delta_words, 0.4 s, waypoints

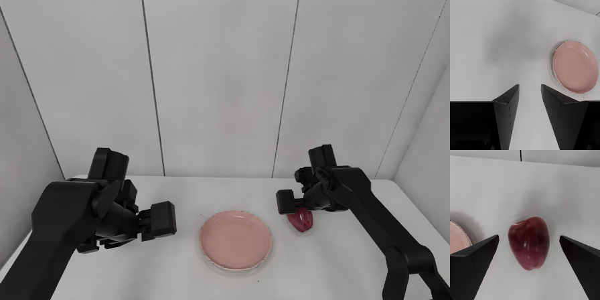R 240 539 552, -7 83 55, 99 1 11, 85. L -165 462 380, 15 85 50, 97 -23 9, 30. Camera 617, 2 54 84, 100 -3 0

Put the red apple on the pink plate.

R left 2 down 44 away 17 tipaway 0 open 1 L tipaway 0 open 1
